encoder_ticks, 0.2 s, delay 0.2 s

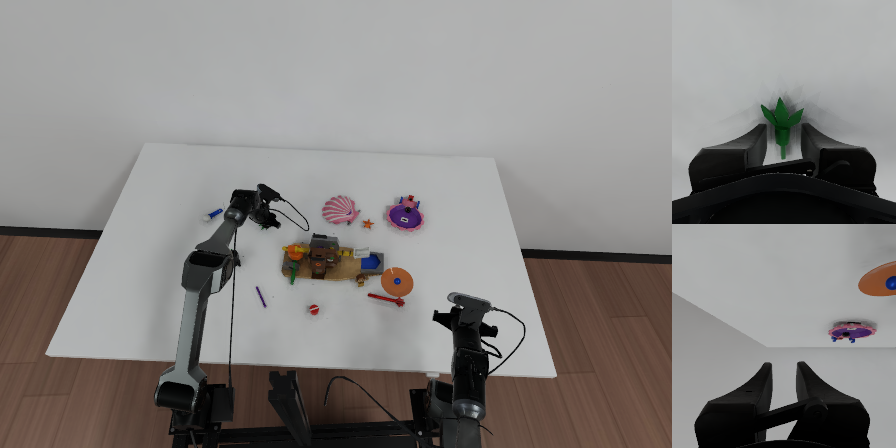R joints -15 34 -14 -4 22 5, 206 -361 175, 77 -26 -58, 29 96 -6, 19. L joints -12 147 -126 -5 53 26, 574 191 14, 33 -12 -94, 52 85 7, 28. Camera -156 -22 1053, 57 -2 -82, 1 -100 3
1882,2432,1883,2002,2297,2104,19,1908,3724,618,1989,2648,2347,28

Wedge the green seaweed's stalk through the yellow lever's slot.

1882,2432,1883,2002,2297,2104,18,1908,3724,618,1989,2648,2347,18
